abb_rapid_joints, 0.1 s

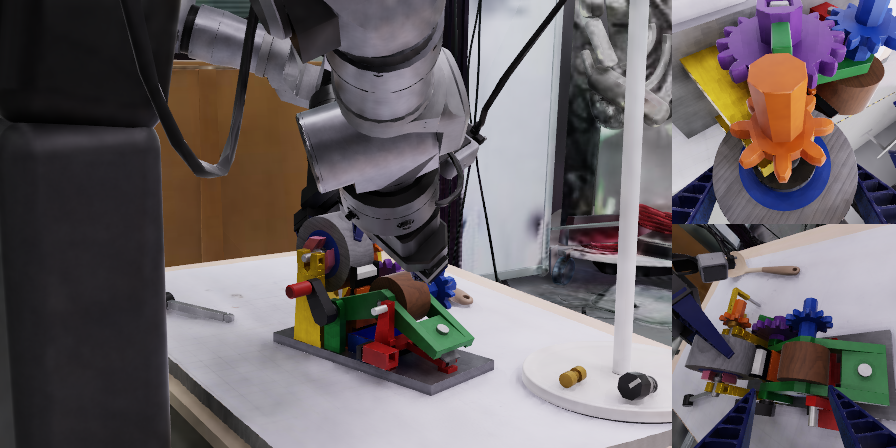R joints -6 -57 54 -116 -8 8 -27, 268 -66 142, 52 69 -50, 41 -72 -56, 58. L joints -38 36 -39 -68 92 81 67, 273 77 115, -33 -61 -72, 22 -79 57, 90. Camera -261 -909 385, 47 86 -21, 88 -48 0
T_ROB_R: MoveAbsJ [-5.6,-57.4,54.1,-115.9,-8.0,8.0,-27.1], vmax, fine, tool0;
T_ROB_R: g_MoveTo 57.9;
T_ROB_L: MoveAbsJ [-38.0,35.6,-39.0,-68.2,92.3,81.1,67.2], vmax, fine, tool0;
T_ROB_L: g_MoveTo 89.9;

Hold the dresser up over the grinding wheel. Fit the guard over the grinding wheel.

T_ROB_R: g_MoveTo 58.0;
T_ROB_L: MoveAbsJ [-38.1,35.2,-39.1,-67.3,92.2,81.0,67.7], vmax, fine, tool0;
T_ROB_L: g_MoveTo 49.8;
